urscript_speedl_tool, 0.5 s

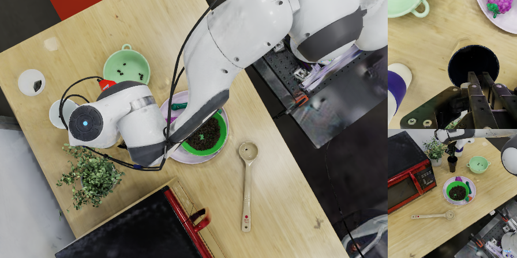R -210 997 62, -1 100 0, 75 1 -67, 12. Camera 1169, 0 100 8, 100 0 0

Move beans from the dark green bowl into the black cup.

speedl(in_tool([0.001, -0.003, 0.096, 0.00, 0.00, 0.00]), a=5)
rq_move(254)
